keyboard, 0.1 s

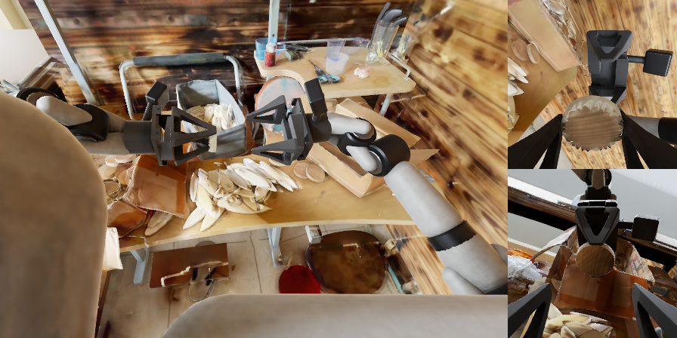R 5 282 366, -99 0 -17, -16 -34 93, 69. L -78 287 359, 97 14 18, 19 -93 -33, 48. Base. Camera 483, 1 71 70, 100 -1 0

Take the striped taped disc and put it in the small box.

L> d4 s1 l1 x45
